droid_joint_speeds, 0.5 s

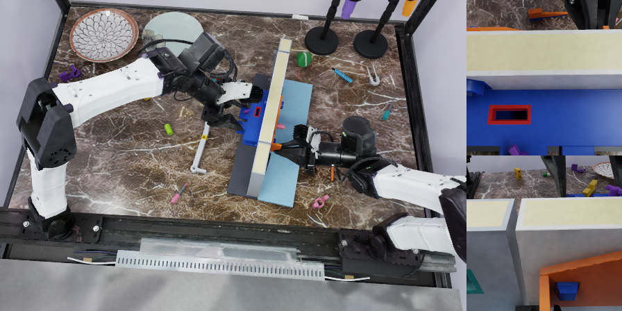R joints 35 75 18 35 -47 -18, 200 -134 135, 16 95 -27, 99 -16 0, 9. L joints -48 116 99 -41 32 40, 268 -32 164, -10 -70 -71, -99 15 0, 59. Camera -156 -26 926, 39 1 -92, 6 -100 2

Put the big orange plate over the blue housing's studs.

[-0.08, -0.11, -0.02, -0.19, -0.11, -0.10, 0.67, 0.00, 0.00, 0.00, 0.00, 0.00, 0.00, 0.49]
